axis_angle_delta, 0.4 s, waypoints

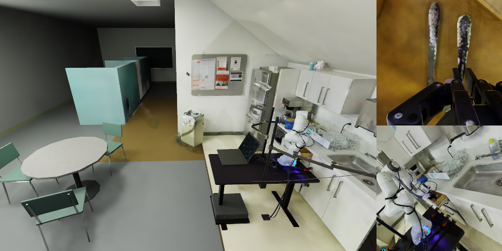R 337 346 624, 20 0 -98, -54 83 -12, 13. Camera -1380 -1827 2036, 4 91 -41, 100 -4 0

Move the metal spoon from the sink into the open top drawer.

position: 1.0 0.4 -2.3; rotation: 0.43 0.08 -0.90 4.8; gripper: 3.0
